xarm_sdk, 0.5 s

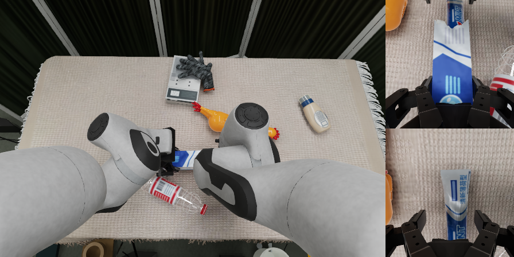R 436 -110 72, -2 4 -100, -100 -3 2, 73. L 423 52 73, 2 -46 -89, -100 -6 1, 52. Camera 229 -6 844, 37 1 -93, 4 -100 1
right.set_servo_cartesian([435.7, -110.2, 72.1, 179.1, 2.2, -88.1])
right.set_gripper_position(726)
left.set_servo_cartesian([423.2, 52.0, 72.6, 179.2, -27.6, -86.1])
left.set_gripper_position(524)

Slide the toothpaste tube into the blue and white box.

right.set_servo_cartesian([437.4, -214.5, 44.6, 179.7, 16.1, -86.9])
left.set_servo_cartesian([423.5, 51.8, 72.9, 179.2, -27.6, -86.1])
left.set_gripper_position(124)
